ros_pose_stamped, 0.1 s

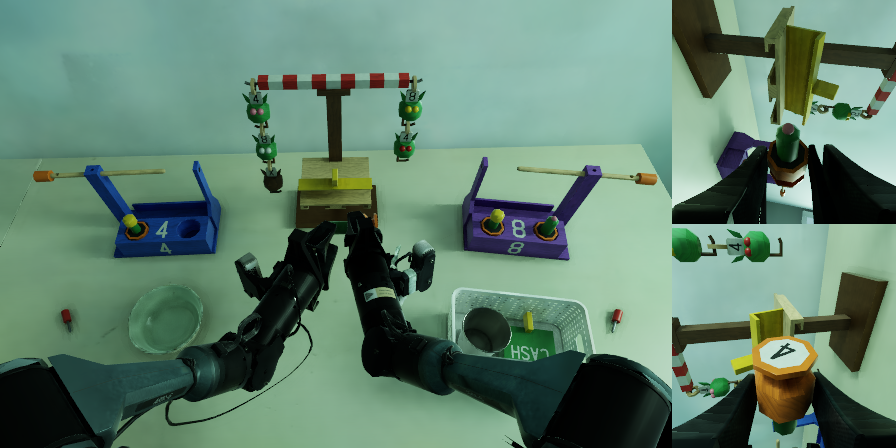R 401 -36 182, 97 17 -19, -19 -3 -98, 42. L 377 11 189, 88 -46 -13, 17 4 98, 45. Camera 16 -12 766, 56 1 -83, 0 -100 -2
right_pose: {position: {x: 0.4014, y: -0.0362, z: 0.1817}, orientation: {x: -0.590, y: 0.498, z: -0.408, w: 0.487}}
right_gripper: {position: 0.0419}
left_pose: {position: {x: 0.3770, y: 0.0111, z: 0.1895}, orientation: {x: 0.619, y: 0.426, z: 0.309, w: 0.582}}
left_gripper: {position: 0.0445}

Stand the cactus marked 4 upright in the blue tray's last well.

right_pose: {position: {x: 0.4014, y: -0.0360, z: 0.1818}, orientation: {x: -0.590, y: 0.498, z: -0.408, w: 0.487}}
right_gripper: {position: 0.0316}
left_pose: {position: {x: 0.3889, y: 0.0071, z: 0.1838}, orientation: {x: 0.626, y: 0.431, z: 0.304, w: 0.574}}
left_gripper: {position: 0.0443}
